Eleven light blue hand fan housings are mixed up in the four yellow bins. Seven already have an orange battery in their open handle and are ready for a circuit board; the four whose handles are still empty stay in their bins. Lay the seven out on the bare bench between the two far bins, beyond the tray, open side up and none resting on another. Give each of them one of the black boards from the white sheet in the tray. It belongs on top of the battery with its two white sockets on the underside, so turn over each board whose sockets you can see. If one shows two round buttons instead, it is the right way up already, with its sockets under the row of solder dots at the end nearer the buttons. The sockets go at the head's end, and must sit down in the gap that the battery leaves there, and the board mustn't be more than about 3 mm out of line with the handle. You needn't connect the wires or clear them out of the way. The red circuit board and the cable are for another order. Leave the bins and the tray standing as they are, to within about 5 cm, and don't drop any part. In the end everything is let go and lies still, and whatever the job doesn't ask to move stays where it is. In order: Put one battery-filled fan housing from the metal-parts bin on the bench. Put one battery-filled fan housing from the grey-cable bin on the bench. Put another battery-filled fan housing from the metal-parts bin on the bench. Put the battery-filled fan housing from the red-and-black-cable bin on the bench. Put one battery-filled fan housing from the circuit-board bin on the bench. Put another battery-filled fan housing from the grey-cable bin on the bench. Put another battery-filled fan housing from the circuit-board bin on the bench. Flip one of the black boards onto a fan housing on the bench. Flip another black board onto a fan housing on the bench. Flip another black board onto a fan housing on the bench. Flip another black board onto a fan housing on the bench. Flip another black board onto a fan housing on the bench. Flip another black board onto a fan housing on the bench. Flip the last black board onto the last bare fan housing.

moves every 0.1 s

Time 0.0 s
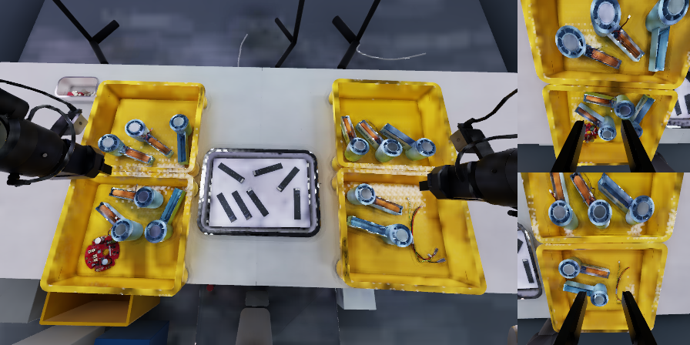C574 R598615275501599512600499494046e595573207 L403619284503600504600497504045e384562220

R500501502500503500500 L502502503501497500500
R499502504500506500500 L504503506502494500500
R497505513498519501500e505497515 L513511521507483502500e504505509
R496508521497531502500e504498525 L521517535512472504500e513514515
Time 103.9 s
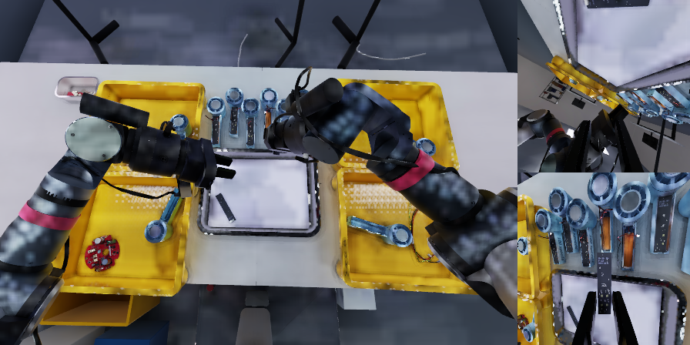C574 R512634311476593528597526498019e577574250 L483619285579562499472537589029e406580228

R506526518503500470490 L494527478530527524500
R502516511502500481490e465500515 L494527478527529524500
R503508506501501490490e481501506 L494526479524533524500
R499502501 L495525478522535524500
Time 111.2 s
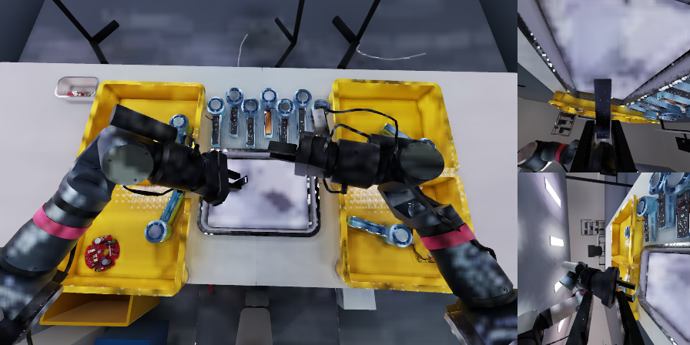C574 R503600291403510524510599500028e584581216 L487625281571571498482521596019e407581228

R496484489499500516500 L511470522470473476490
R499496495499500506500 L510470521468476476490
L510469523466479476490
L510470522464482475490
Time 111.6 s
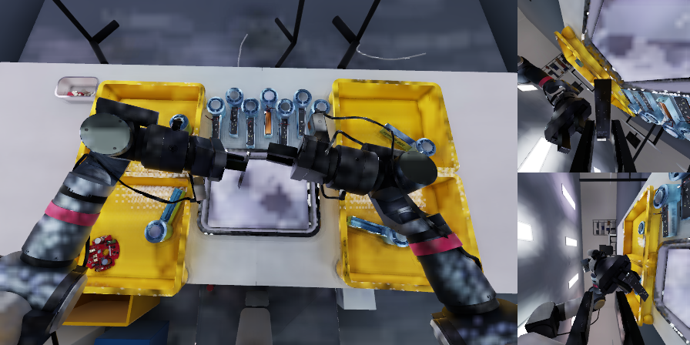C574 R502598289403500524500600500028e580583214 L492612289592540498470572562019e414584229

L511469522463486476490
L511469521461489476490
L509473519467494479490
L507479515473497482490
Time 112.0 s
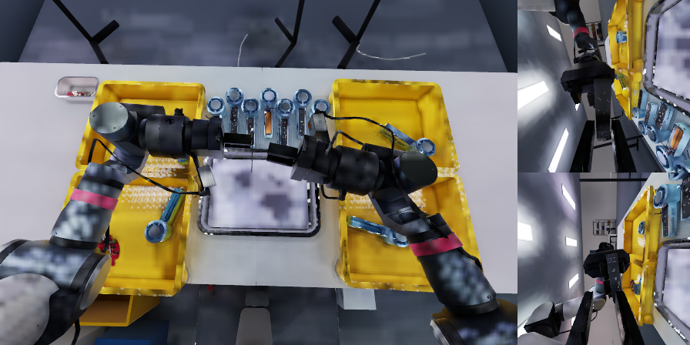C574 R502598289403500524500600500028e580583213 L496601297600508499493599511019e421585235

L505486510484499489490
L503493505493500495490
L501495502497500498490
L501497500
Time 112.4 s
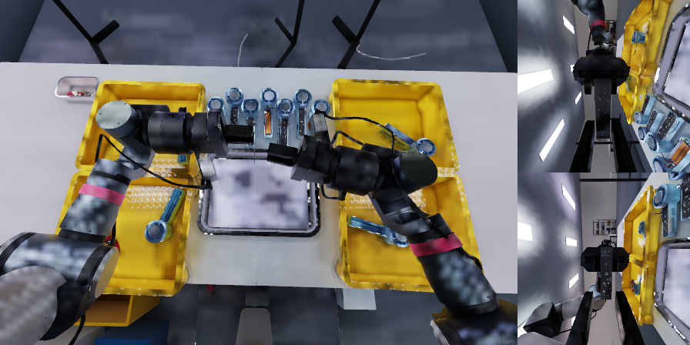C574 R502598289403500524500600500028e580583213 L497599299600501499499600499019e423585237

L501498500
L501498500
L501498500
L500498500
L500498500
L501498500
L501498500
L500498500
L500498500
L501498500
L501498500
R498501502 L500498500
R497502503499501500500 L500498500
R491501504 L501498500
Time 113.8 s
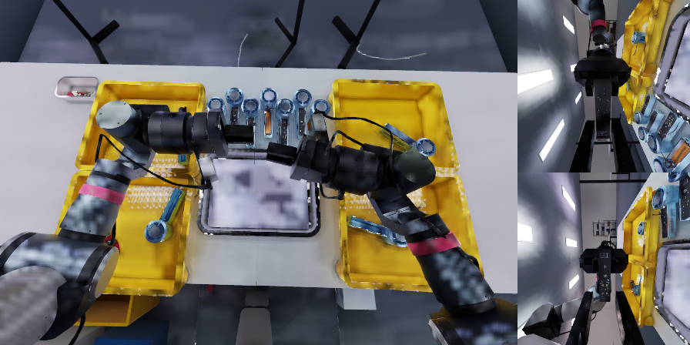C574 R501598290403500525500600499028e580583214 L497598299600501499499600499019e423585237

R486501504 L501498500
R486499504 L500498500
R489500503 L500498500
R493500502 L501498500
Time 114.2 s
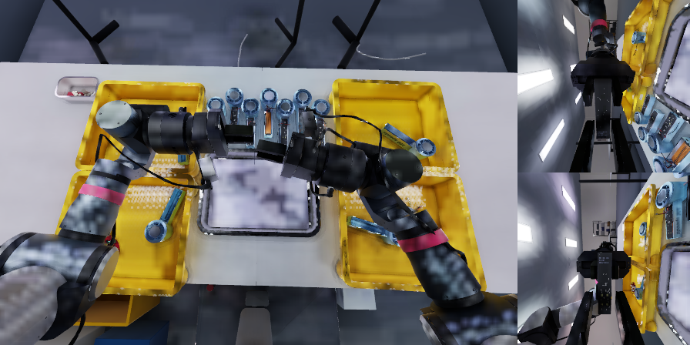C574 R497598291403500525500600499028e578584215 L497598299600501499499600499019e423585237

R497500501 L501498500e494498501
R499500501499500500473 L500498500e494498501
R499500500499500500473
R499500500499500500483 L501498500
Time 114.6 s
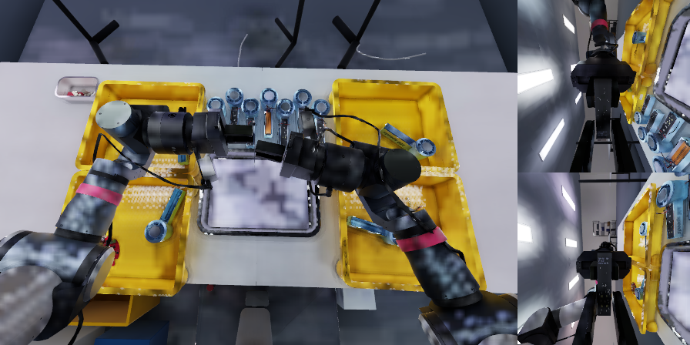C574 R496598291403500525500600499019e577584216 L497598299600500499500600499019e422585237

R499500500500500500483 L501498500
R499500500500500500483 L501498500
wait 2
L501499500501500500514
L501499500501500500512
L500499500500500500508
hold
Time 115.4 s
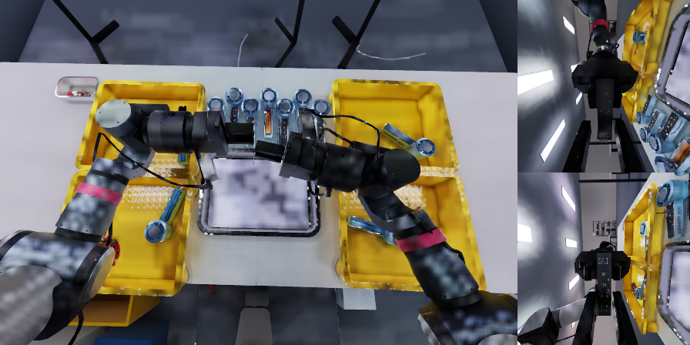C574 R496599291403500525500600499019e577584216 L497598299600500499500600500029e421584237

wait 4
R503500500 L494501500
R506500499 L489501500
R509505502500500495490 L479502500503500501500
R511510505500501489490 L471503501506500503500
